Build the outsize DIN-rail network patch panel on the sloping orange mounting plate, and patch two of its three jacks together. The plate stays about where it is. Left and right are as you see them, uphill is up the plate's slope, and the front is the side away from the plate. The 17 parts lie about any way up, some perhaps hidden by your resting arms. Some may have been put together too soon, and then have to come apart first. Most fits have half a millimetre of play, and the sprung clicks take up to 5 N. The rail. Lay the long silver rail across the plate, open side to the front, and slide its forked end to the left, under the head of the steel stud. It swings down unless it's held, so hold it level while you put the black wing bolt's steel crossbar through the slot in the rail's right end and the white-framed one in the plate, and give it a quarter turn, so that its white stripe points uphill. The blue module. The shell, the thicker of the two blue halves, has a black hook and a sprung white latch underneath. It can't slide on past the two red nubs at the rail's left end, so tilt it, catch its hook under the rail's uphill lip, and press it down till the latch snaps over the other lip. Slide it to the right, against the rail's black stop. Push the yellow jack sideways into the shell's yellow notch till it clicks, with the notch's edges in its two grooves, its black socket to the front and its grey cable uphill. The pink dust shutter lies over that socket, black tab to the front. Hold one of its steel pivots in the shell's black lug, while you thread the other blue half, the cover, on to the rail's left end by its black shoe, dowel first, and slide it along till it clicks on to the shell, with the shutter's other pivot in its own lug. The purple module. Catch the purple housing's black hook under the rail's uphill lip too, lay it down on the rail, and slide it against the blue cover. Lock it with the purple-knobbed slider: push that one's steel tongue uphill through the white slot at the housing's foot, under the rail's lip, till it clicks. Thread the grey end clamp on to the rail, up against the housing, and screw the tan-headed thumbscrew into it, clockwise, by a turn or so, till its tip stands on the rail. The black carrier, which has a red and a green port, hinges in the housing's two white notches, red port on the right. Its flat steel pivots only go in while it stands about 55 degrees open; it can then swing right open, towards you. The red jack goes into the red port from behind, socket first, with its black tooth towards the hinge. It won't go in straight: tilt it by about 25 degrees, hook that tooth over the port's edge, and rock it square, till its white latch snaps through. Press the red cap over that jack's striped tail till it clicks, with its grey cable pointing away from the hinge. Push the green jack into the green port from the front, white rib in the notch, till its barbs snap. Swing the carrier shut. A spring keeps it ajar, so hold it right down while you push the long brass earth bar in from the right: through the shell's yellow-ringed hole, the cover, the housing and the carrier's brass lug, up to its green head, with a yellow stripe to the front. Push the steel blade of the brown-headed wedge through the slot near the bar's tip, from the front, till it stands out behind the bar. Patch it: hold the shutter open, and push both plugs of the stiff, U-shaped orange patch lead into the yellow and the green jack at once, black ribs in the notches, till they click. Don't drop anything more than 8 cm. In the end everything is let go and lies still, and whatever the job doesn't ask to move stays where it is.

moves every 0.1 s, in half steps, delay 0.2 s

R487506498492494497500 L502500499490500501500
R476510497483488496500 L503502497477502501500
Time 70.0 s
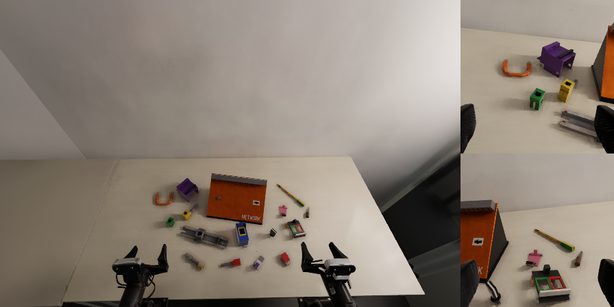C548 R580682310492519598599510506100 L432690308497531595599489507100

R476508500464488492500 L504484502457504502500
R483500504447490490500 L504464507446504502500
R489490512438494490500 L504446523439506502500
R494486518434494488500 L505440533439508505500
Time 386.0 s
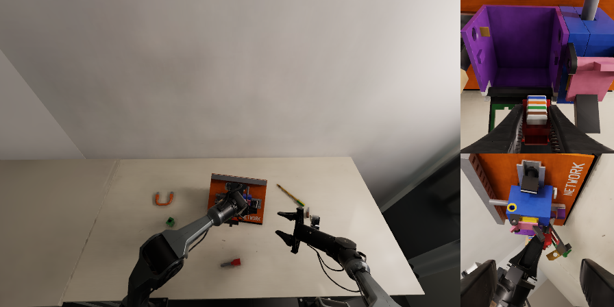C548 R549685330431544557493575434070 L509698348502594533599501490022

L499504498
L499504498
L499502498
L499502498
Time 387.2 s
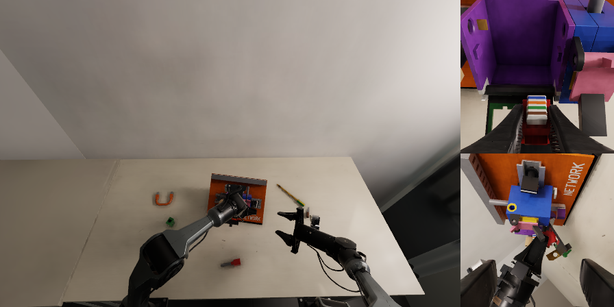C548 R549685330431544557493575434070 L509701347502594533600501491022

hold
hold
hold
L500502500
L500508500
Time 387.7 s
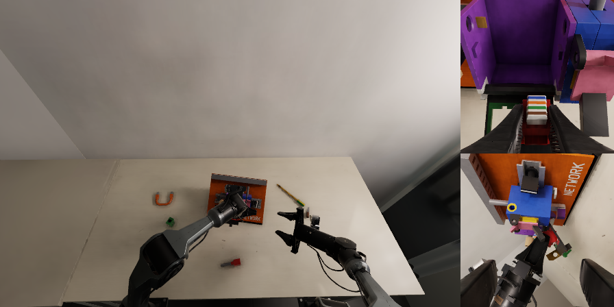C548 R549685330431544557493575434070 L509701347502594533600501491022

L498508504
L499506508
L499504508
L501504507
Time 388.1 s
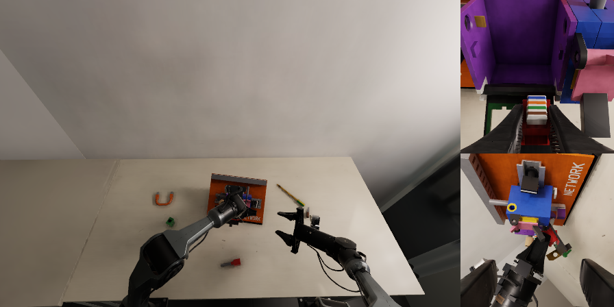C548 R549685330431544557493575434070 L509702347502594533600501491022

L502504506
L502502506
L501502504
L501504504
L501502504
L501502504
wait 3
L502502499507500499490
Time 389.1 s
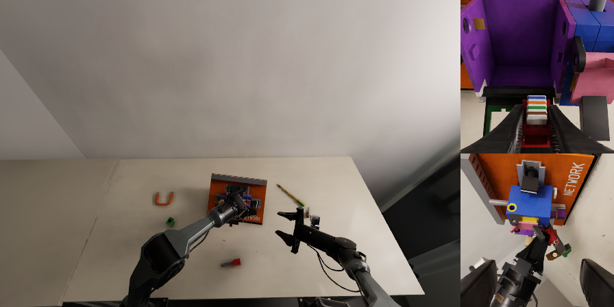C548 R549685330431544557493575434070 L509702347502594533600501491022

L500500497514500498490
L502500496521500497490
L502500496526500496490
L502500496527500495490
L502500496526500496490
L500500497525500495490
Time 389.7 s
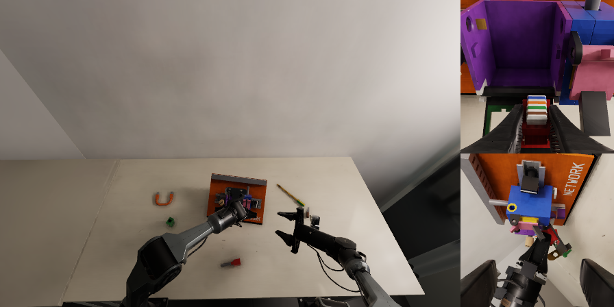C548 R549685330431544557493575434070 L509702347502590543599502490022

L500500497523500496490
L500500497523500496490
L500500497523500496490
L499502496523500496490
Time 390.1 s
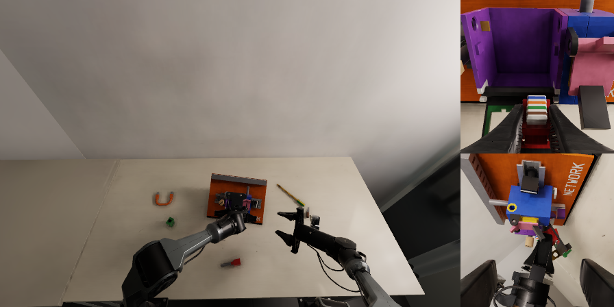C548 R549685330431544557493575434070 L509702346503584554600502490022

L499502496522498495490
L499502496522498495490
L496502495520498496490
L496502495520500496490
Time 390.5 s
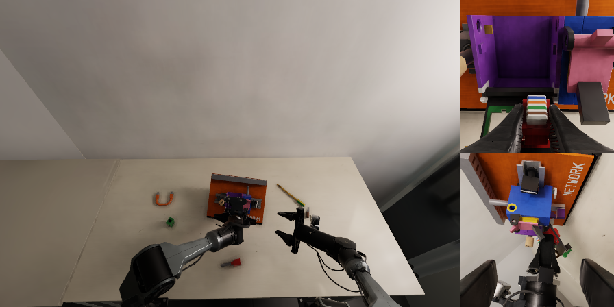C548 R549685330431544557493575434070 L509702346504576564600503491022

L496502495520500496490
L496502495513500497490
L497500497506500498490
hold
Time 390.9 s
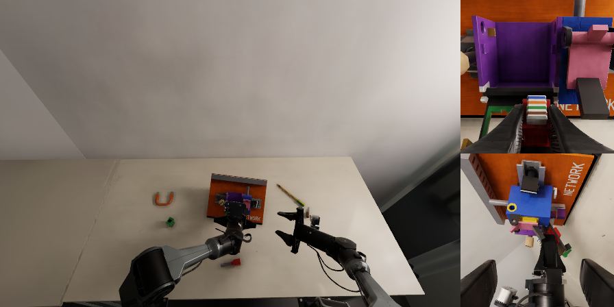C548 R549685330431544557493575434070 L509702346505570572600502491022

hold
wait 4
L496500498
hold
hold
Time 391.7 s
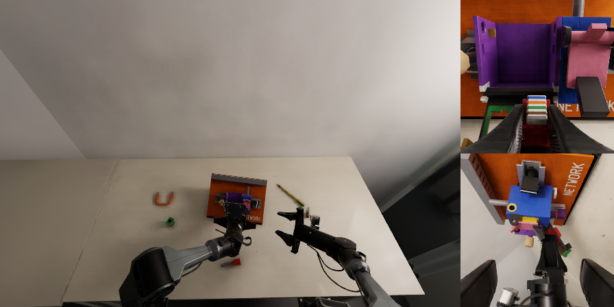C548 R549685330431544557493575434070 L509702345505568573600502491022

hold
hold
hold
hold
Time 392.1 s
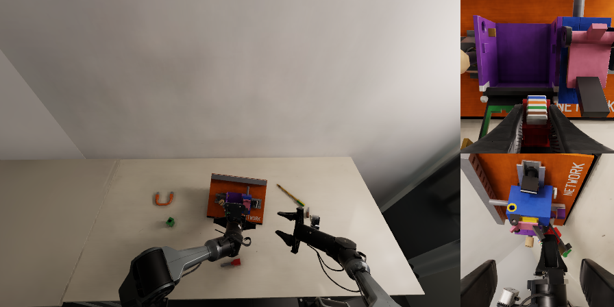C548 R549685330431544557493575434070 L509702345506568574600501491022

L497500500500498500517
L497500500500498500517
L497500500500498500514
hold
L501496502
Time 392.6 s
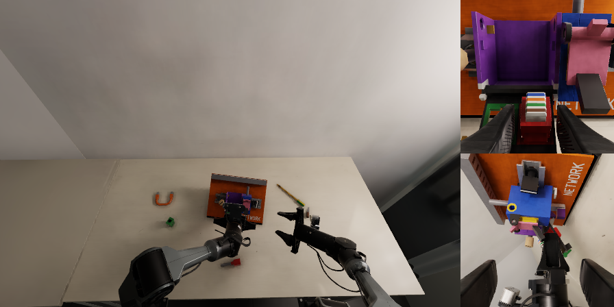C548 R549685330431544557493575434070 L509703345507568573600501490037

L501496502
L501496502
L501496502
L500496500
L501496502
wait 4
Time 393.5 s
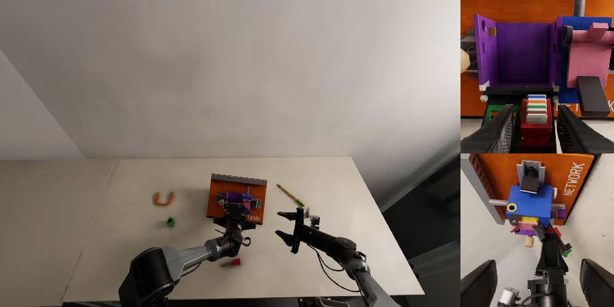C548 R549685330431544557493575434070 L509703345506568573600501491037

hold
L498496491
L496488483
L494470471500506503500
L495454460500512503500
L495436473507536508500
L497426490510558512500
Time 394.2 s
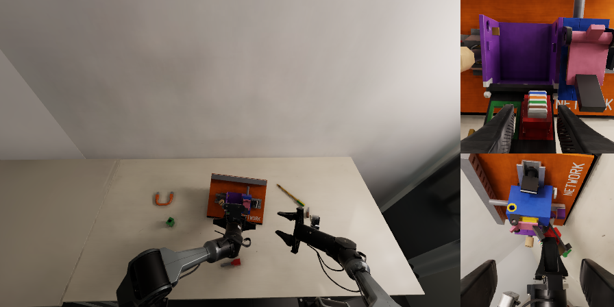C548 R549685330431544557493575434070 L509701344506568573600500492037

L498412501521580516500
L501400507533592517500
L496390501548592519500
L495384494558588519500
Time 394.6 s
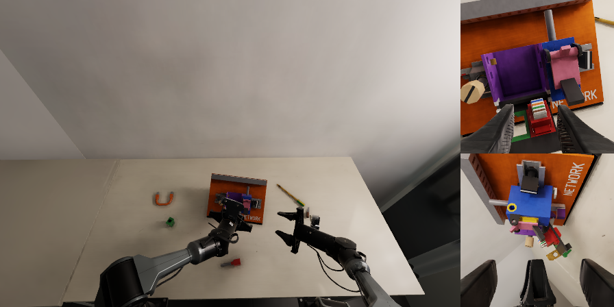C548 R549685330431544557493575434070 L508688342523564573593508463037

L506378471569586512500
L516372452576588506500
L506442455553568510505
L487516464534546521505
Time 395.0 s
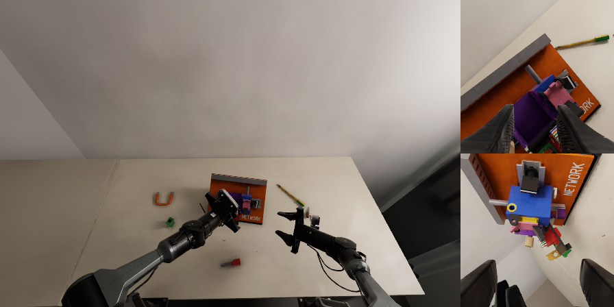C548 R549685330431544557493575434070 L507672343549549572569529434037

L486596459503532521500
L494634453483528517500
L502648435468528509500
L503654424461528504500
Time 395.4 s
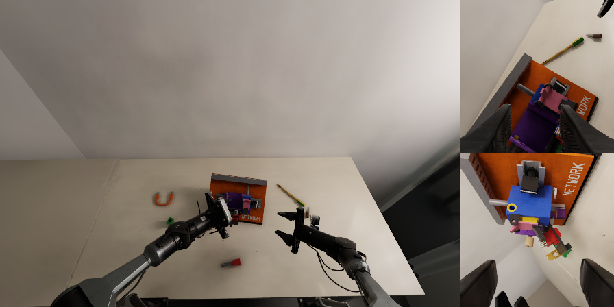C548 R549685330431544557493575434070 L506672337567541563542549424042

L494648407456526501500
L488640400453524498500
L482624387451522495500
L479614378450520490500
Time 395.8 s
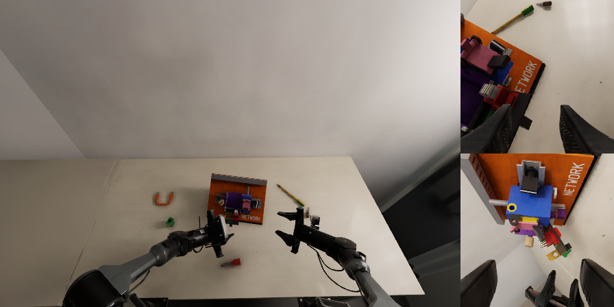C548 R549685330431544557493575434070 L505694327571554546530536411041

L493588393458516488500
L505568414467512489500
L519540452481506490500
L523522475489502491500
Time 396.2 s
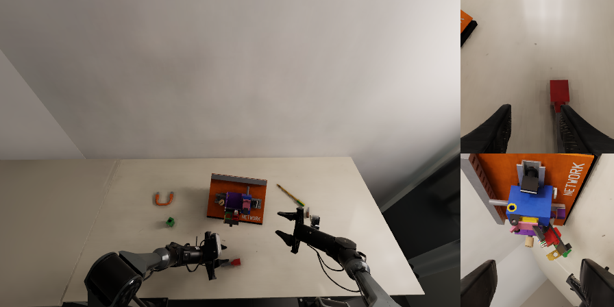C548 R549685330431544557493575434070 L501716308574564520521507402042

L520508486496502493500
L512500490498502494500
L508496491499502493500
L506494492499502493500
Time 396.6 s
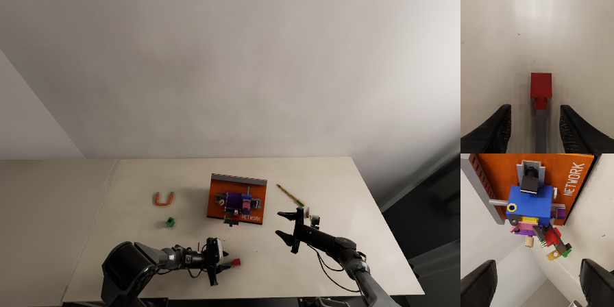C548 R549685330431544557493575434070 L503721305575564516521501402042

L506494492500502494500
L505494490
L503496492
L502498493
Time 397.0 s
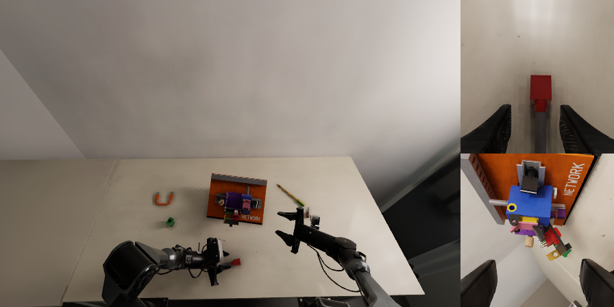C548 R549685330431544557493575434070 L504721305576563516520501402042

L500500494
hold
hold
hold
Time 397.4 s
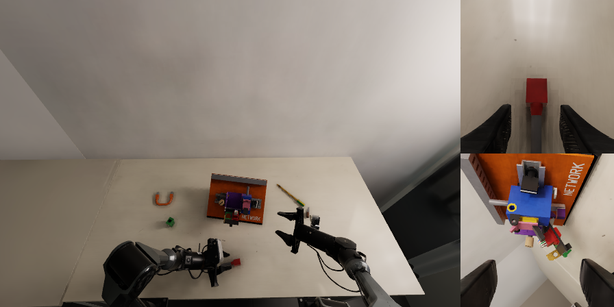C548 R549685330431544557493575434070 L504720304577561516520500402042

hold
L507506502
L514510501500502500500
L522516505
L530516511
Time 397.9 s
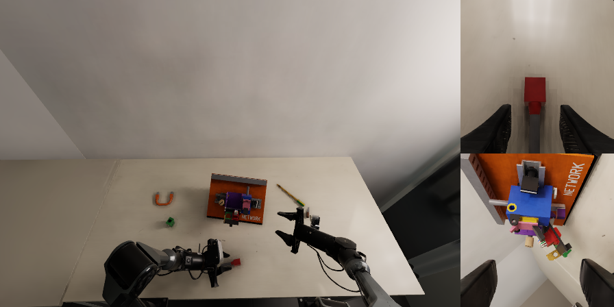C548 R549685330431544557493575434070 L504721303577562515520500402042

L525508513
L523506512
L523504512
L525506510
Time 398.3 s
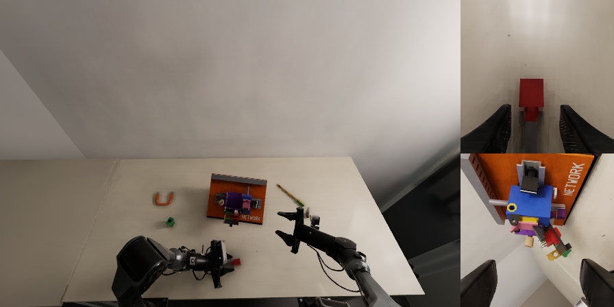C548 R549685330431544557493575434070 L507725303577563514519499402042

L519502510
L516502510
L519502510
L520504511
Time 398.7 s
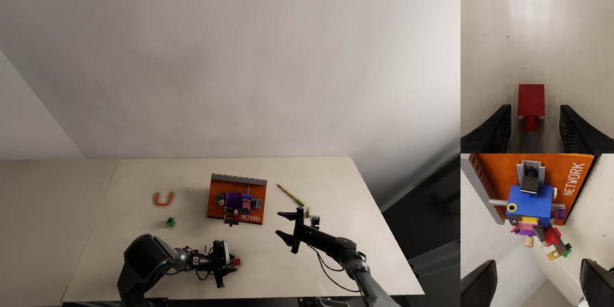C548 R549685330431544557493575434070 L509726304577563514519499402042

L522504510
L516500510
L512496508
L509494508
